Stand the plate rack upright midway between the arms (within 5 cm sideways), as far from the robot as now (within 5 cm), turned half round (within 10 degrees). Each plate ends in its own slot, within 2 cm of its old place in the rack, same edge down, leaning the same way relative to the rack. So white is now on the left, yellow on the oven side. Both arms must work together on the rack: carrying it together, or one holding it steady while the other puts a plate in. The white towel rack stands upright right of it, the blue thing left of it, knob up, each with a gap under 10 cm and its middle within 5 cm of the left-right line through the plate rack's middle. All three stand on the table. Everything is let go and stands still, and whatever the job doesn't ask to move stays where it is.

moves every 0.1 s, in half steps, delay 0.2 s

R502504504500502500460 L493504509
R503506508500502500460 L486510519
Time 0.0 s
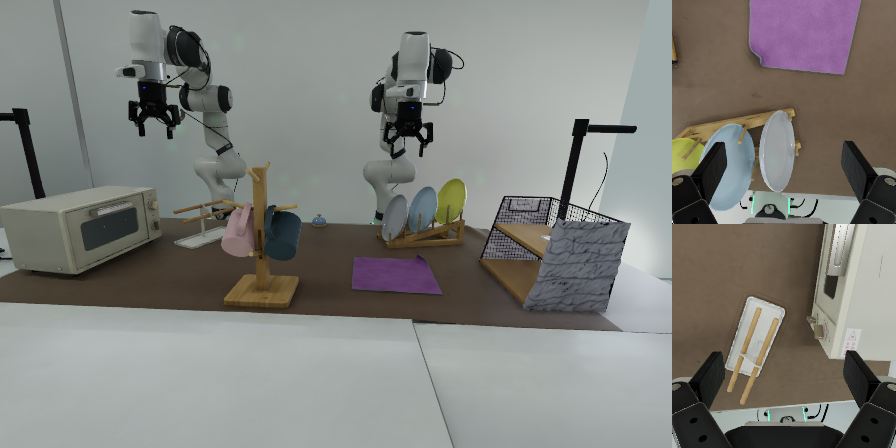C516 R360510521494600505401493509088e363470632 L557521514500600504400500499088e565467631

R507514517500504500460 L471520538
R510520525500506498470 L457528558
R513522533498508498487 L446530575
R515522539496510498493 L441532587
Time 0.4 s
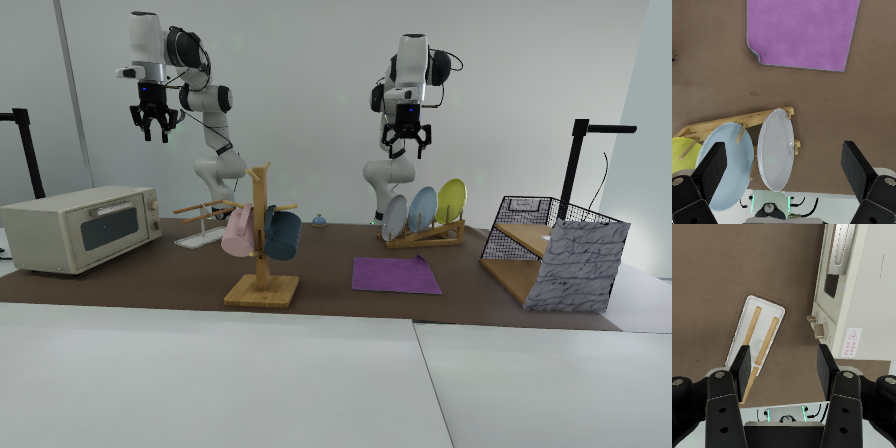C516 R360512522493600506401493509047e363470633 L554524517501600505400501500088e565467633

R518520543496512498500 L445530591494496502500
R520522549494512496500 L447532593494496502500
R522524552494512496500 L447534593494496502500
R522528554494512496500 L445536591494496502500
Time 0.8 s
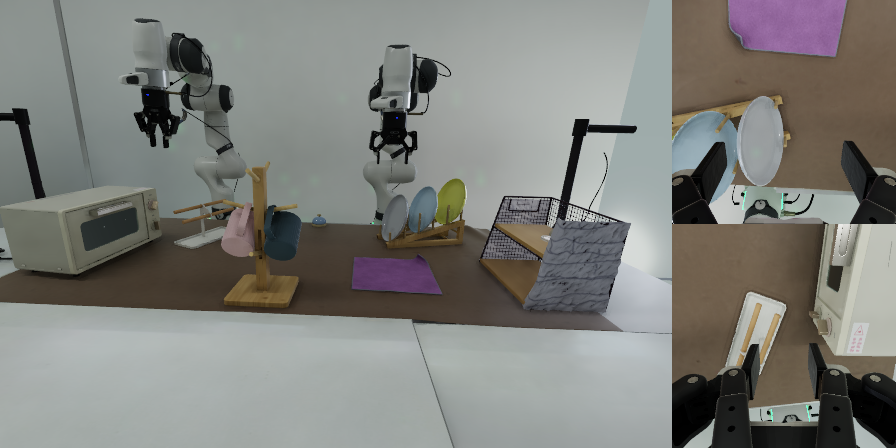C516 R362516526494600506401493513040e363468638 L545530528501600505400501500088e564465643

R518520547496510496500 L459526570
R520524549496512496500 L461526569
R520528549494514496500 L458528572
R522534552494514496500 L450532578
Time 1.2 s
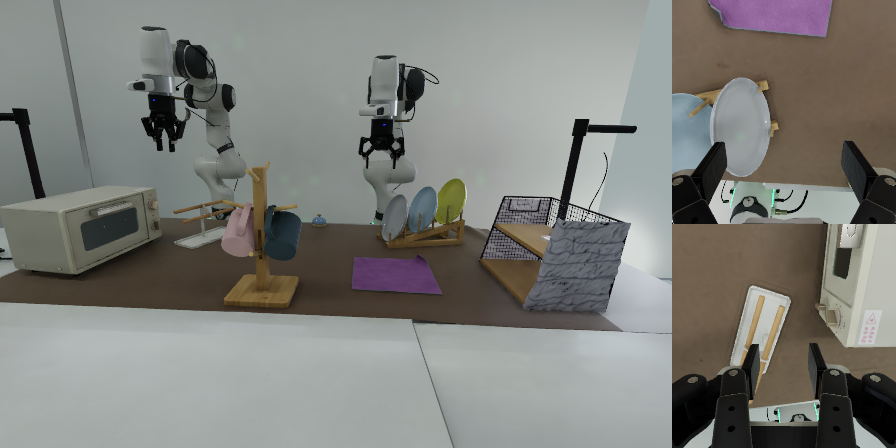C516 R363519530494600506402494516040e364467644 L539534537501600504400501500088e564465651

R520526547494512496500 L459524564
R520526551494512496500 L459524566
R522526552494514496500 L457526570494496502500
R525532556494514496500 L450532578494496502500
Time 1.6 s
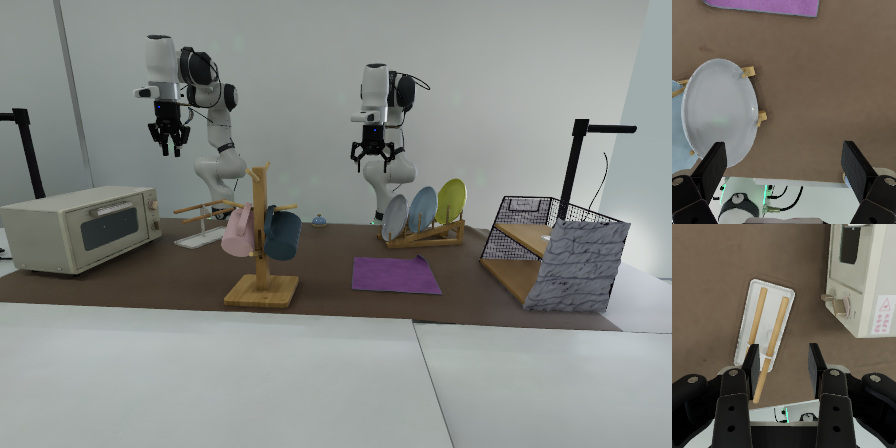C516 R365524536496600505402495521040e364465651 L532539546501600505400501500088e564466659

R520524547494512498500 L461524563494496500500
R520526549494512498500 L461524567494498500500
R522526550494514496500 L459524570494498502500
R524532554494514496500 L452530576496496502500
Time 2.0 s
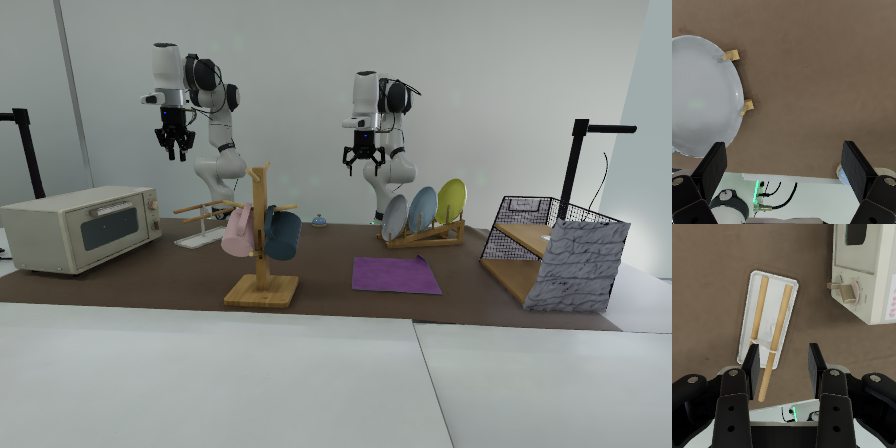C516 R367527541496600505403495525040e365465656 L526543554501600504400501500088e564467665

R520524545494512496500 L465524561494496502500
R520526547494512496500 L463524563494496502500
R520528547494512496500 L459526568494496502500
R522532552492514497500 L452530576494496502500
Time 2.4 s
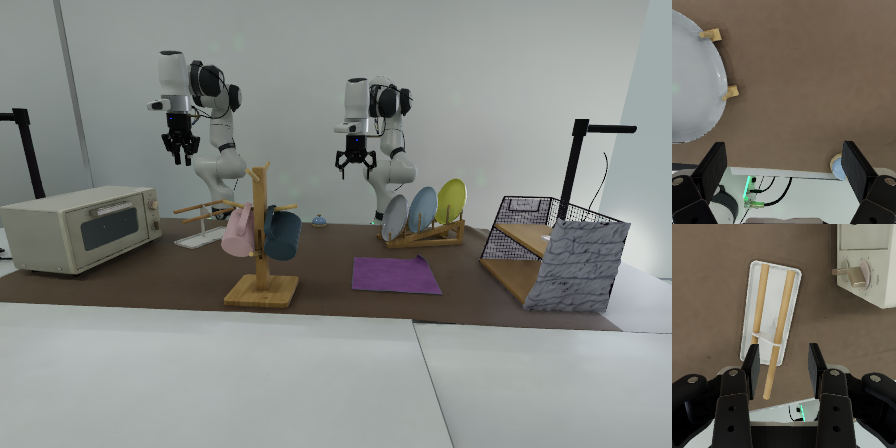C516 R369532547497600505405496530040e365465662 L519548564501600504400501499088e565468671

R520524543492512499500 L465522561494496502500
R520528545492512499500 L465524563494498502500
R520530547492512499500 L463526567494496502500
R520536549494514496500 L454530576494496502500
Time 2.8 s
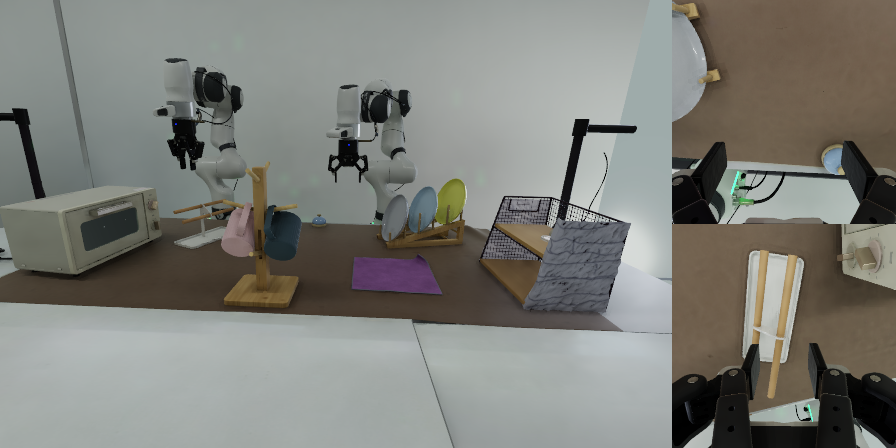C516 R371536551498600504406496533040e366465667 L513551571501600504400501499088e566469675

R517528541494512496500 L465522559494496502500
R517530541494512496500 L465524561494498502500
R517532541492512499500 L463526563494496502500
R520540543492512499500 L456530574494496502500
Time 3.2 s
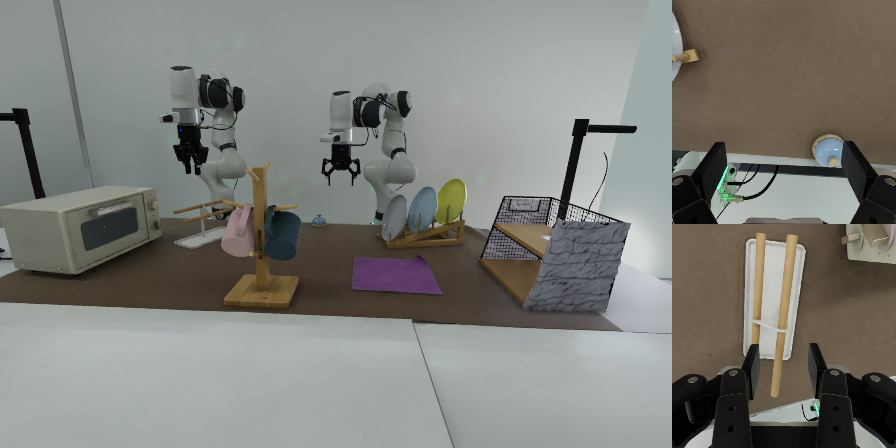C516 R373541556499600504407497537040e366466672 L507556580501600504400501499088e567471679

R517530537492510499500 L467522559494496502500
R515532537492510499500 L467524559494496502500
R515534535492510497500 L465528561494496504500
R515542537494512496500 L459534570494496504500
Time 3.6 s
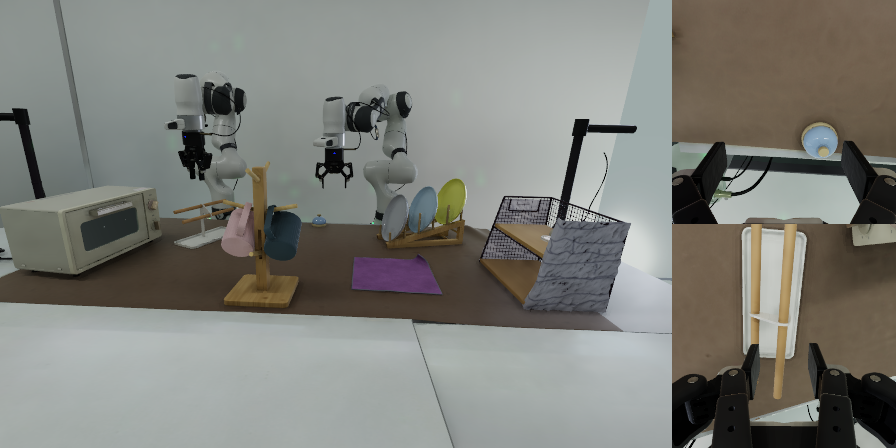C516 R375547560499600503408497540040e367466676 L500560589502600504400502499088e568472682

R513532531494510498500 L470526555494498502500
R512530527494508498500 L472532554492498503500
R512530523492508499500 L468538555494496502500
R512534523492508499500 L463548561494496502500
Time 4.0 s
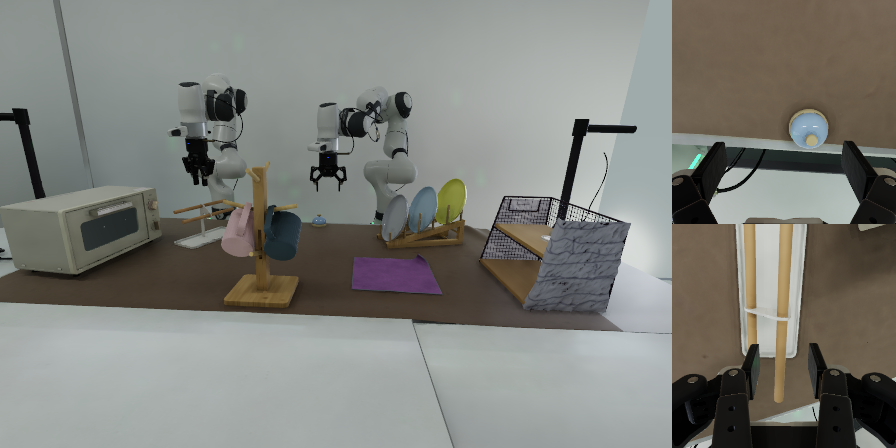C516 R376553563499600503409498542040e367467679 L494565597501600504400501499088e569473684

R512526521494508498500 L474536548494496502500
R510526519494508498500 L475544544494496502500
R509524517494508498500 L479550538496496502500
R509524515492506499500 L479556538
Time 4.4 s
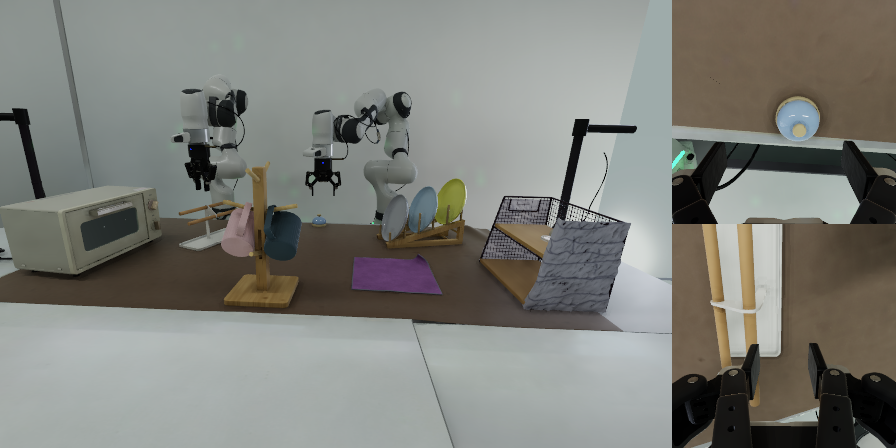C516 R376558565499600503410498544040e367467680 L489573605501600502400501499088e570474686

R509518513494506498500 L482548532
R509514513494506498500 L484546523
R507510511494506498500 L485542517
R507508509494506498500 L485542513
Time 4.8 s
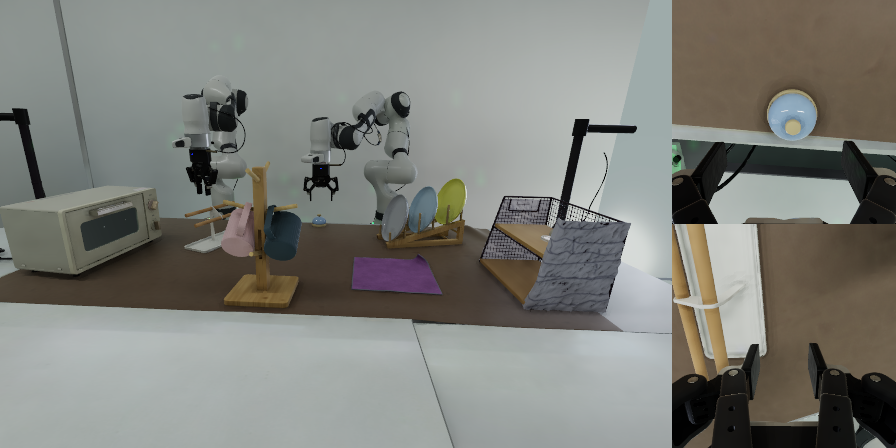C516 R377562566500600503411498545040e367467680 L487579609501600500400501499088e569474686

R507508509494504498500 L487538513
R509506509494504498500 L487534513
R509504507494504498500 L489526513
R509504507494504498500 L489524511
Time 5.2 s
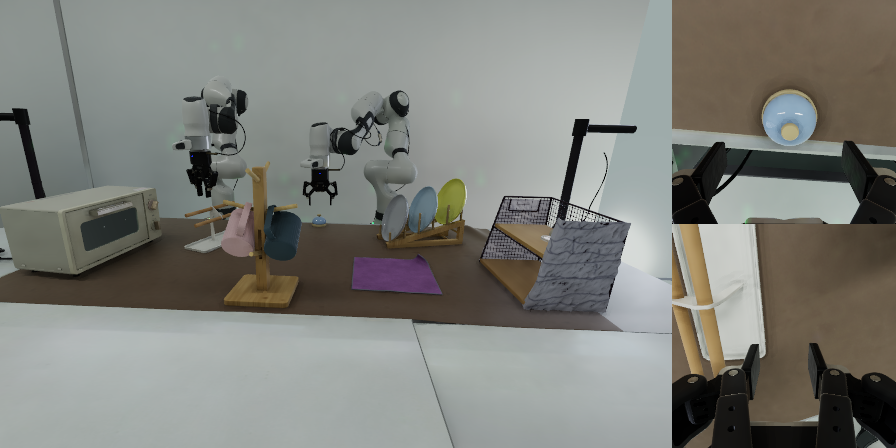C516 R376563566500600503411499545040e367467680 L486584610501600500400501499088e568473684

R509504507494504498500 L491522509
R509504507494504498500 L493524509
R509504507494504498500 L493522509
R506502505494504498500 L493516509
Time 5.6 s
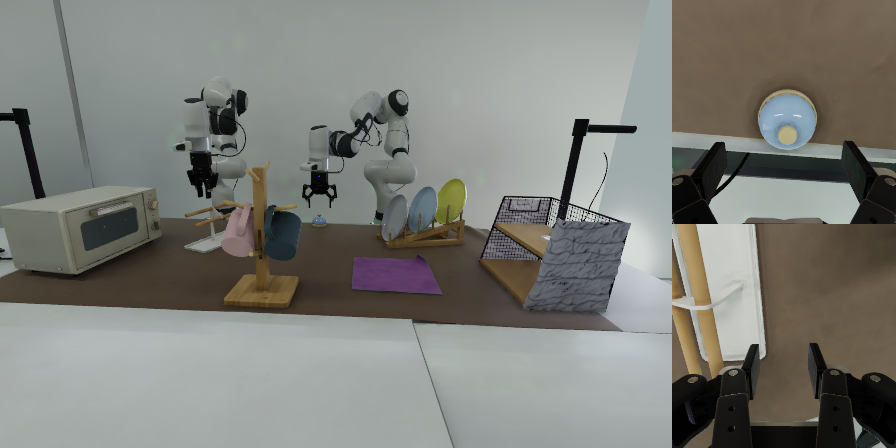C516 R377564566500600502411499545040e367467680 L486586610501600500400501499088e567472683

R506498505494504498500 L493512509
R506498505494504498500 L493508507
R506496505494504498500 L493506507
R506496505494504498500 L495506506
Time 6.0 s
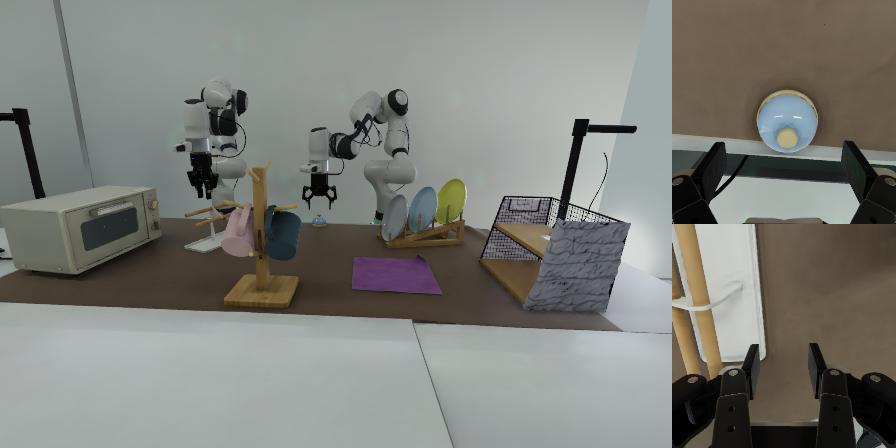C516 R377565566500600502411499545040e367467680 L486588610501600501400501499088e567472682

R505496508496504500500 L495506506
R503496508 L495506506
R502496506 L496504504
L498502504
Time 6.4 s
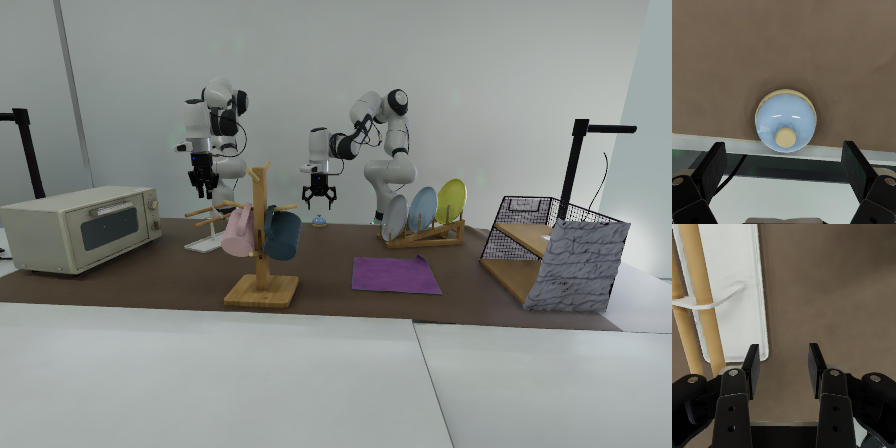C516 R378565567500600500411500546040e368468682 L485588611501600501400501497088e567472682

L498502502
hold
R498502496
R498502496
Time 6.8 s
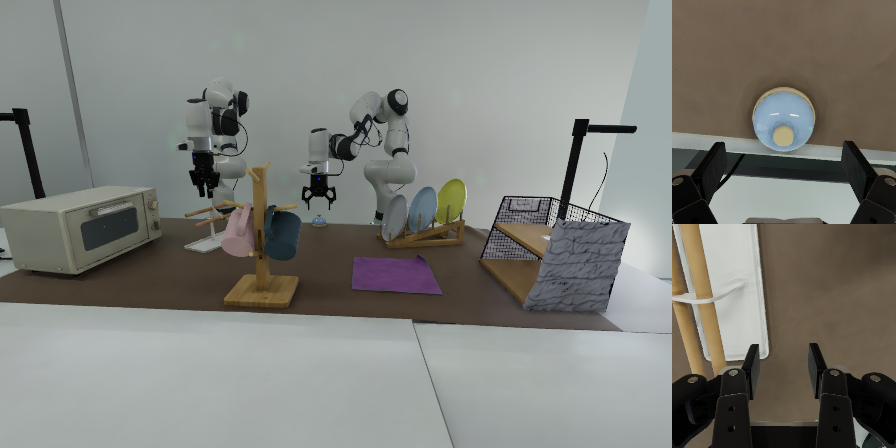C516 R378564567500600500411500546040e368468683 L485589611500600501400500497088e567472682

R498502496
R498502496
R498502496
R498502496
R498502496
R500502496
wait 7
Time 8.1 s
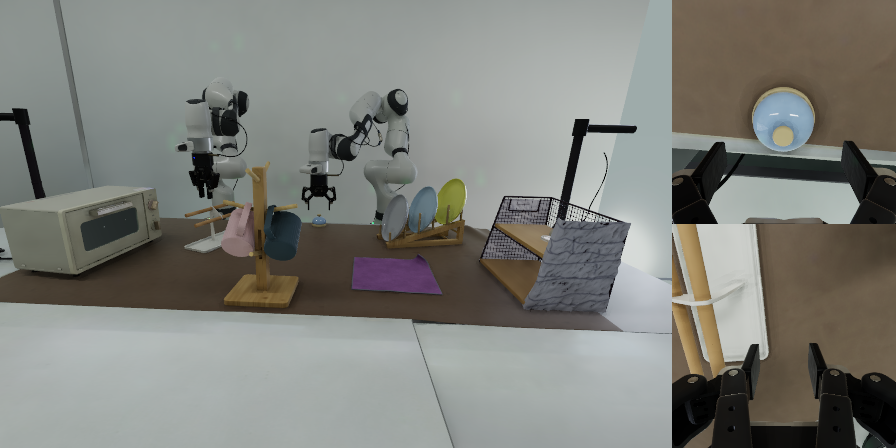C516 R377565567500600500412500547040e368468683 L485589611500600501400500497088e567472681

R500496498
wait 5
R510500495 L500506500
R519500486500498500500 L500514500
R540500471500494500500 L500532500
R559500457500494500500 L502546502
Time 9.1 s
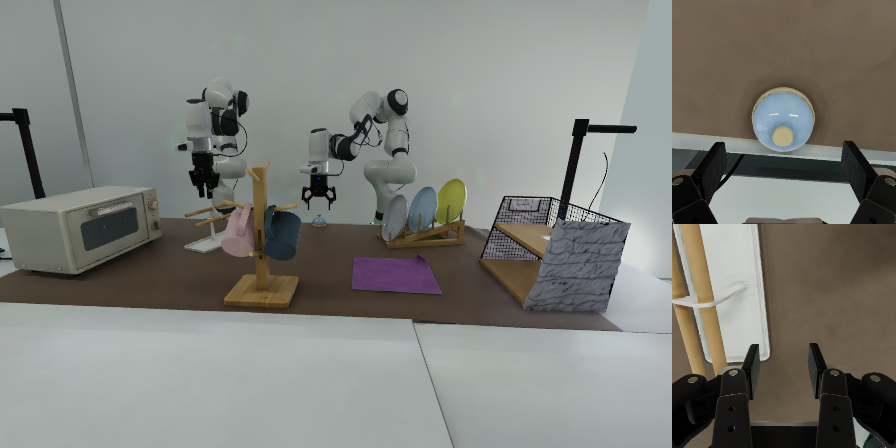C516 R378564566500600500411500546040e368468681 L485589611500600501400500497088e566471681

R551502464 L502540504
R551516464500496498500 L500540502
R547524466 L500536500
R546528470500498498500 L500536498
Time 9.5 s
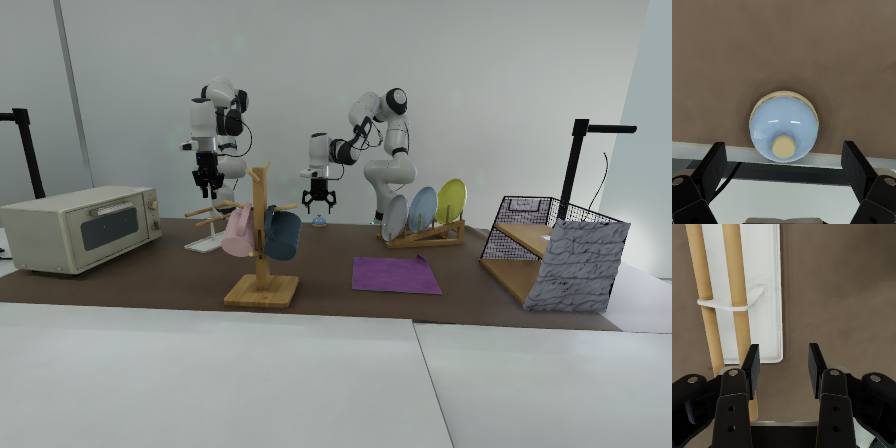C516 R384564561499600500410499543040e368467676 L485594611500600501400500498088e565470678

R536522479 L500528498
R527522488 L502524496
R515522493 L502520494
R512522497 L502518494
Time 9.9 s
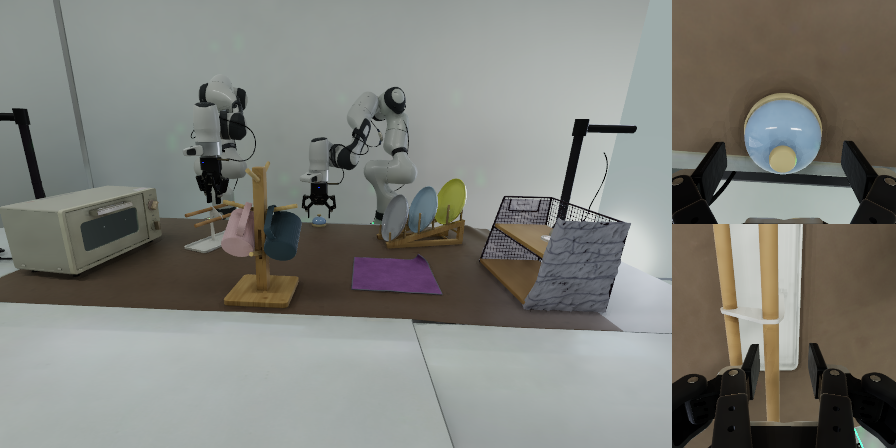C516 R389568558500600500409499541040e369466670 L485599612500600501400500498088e563469675

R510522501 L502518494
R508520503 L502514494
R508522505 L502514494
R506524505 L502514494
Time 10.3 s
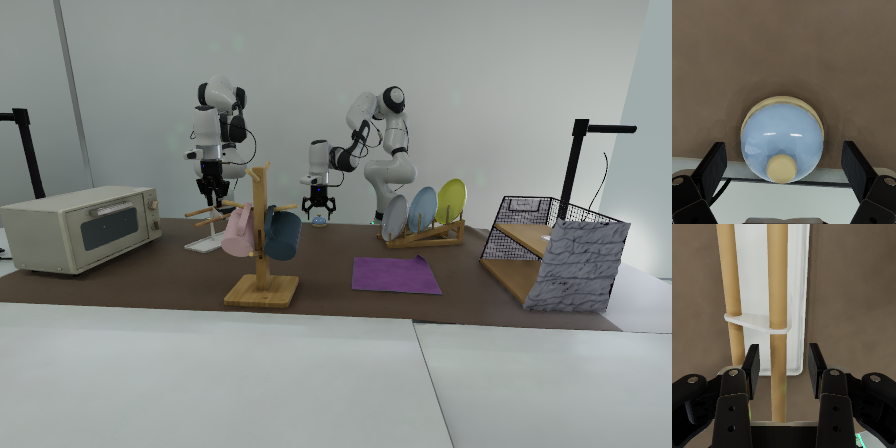C516 R389571557500600501409500541040e369465667 L485601612500600501400500498088e561469673

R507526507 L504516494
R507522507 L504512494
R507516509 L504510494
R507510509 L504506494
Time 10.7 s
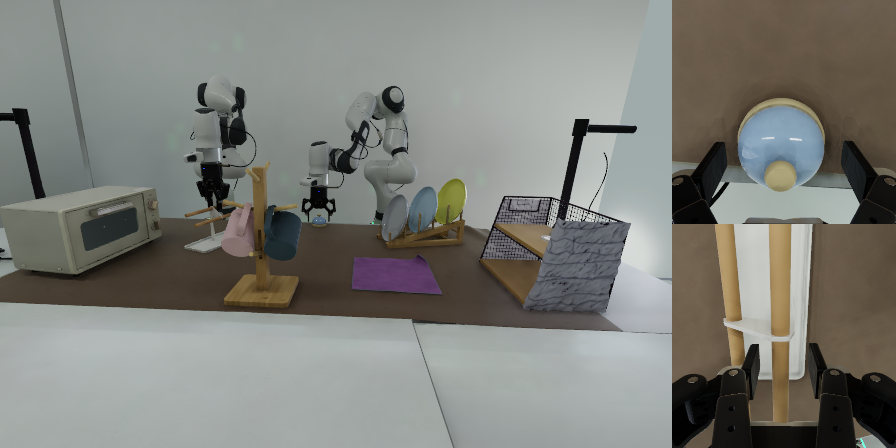C516 R389573556500600501409500541040e369465666 L485602612500600501400500498088e560469672

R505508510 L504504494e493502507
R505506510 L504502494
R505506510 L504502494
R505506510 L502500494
